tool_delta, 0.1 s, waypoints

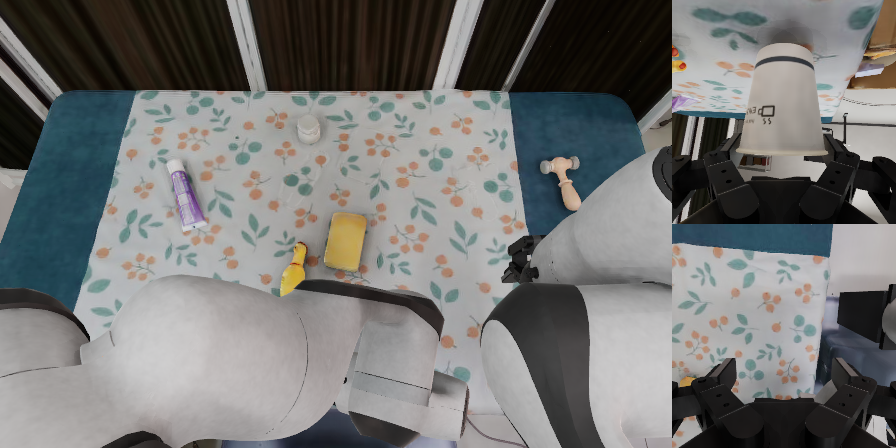R 223 562 125, 0 100 -2, 4 -2 -100, 85. L -127 769 94, -88 41 25, -24 7 -97, 70. Camera 867, -1 91 41, 100 1 0

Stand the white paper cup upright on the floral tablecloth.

L512505503496500505499
